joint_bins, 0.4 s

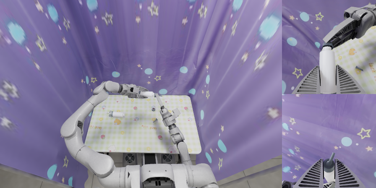R joints -103 -7 -6 -125 81 -12 6, 576 -68 347, 87 37 31, 39 -17 -90, 30. L joints 2 59 76 -97 -33 3 -55, 605 14 339, 25 -76 -60, -82 16 -54, 44. Camera -117 48 1255, 62 1 -78, -2 -100 -3

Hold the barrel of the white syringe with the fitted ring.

128 129 127 128 127 128 127 0 128 128 128 128 128 128 128 0
